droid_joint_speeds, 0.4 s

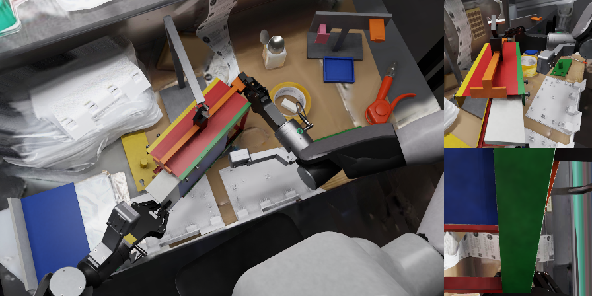R joints 51 61 -102 -120 4 51 -52, 468 -169 180, 99 12 -2, 3 -8 100, 21. L joints -59 87 95 -125 -54 0 -23, 316 111 148, 31 -81 -50, -93 -35 0, 4. Camera 135 75 1077, 24 -13 -96, -49 -87 0

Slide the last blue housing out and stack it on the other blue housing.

[0.00, 0.00, 0.00, 0.00, 0.00, 0.00, 0.00, 1.00, 0.02, 0.35, 0.03, 0.04, 0.04, -0.25, -0.30, 1.00]
